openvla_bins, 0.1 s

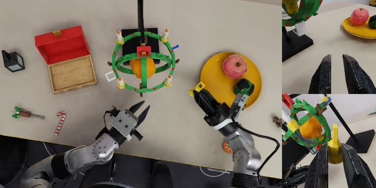R 149 -5 697, -65 -76 0, 52 -45 73, 16. L 10 34 741, 65 -67 36, 75 65 -14, 15. Camera 828, 0 -24 -97

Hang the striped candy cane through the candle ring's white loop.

127 123 126 135 138 128 0 116 128 131 119 121 126 43
